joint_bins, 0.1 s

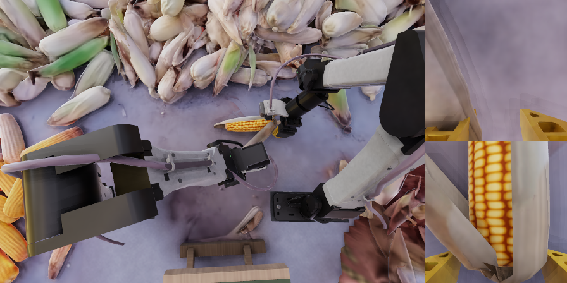R joints 0 118 55 -39 -21 -94, 267 -209 36, -18 37 -91, 98 7 -16, 63. L joints -72 114 54 -17 1 2, 111 -69 42, 6 -22 -97, -96 -28 1, 33. Camera 54 -5 660, 23 2 -97, 2 -100 -1

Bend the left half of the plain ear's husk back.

128 128 128 128 128 128 163 128 128 128 128 128 128 86
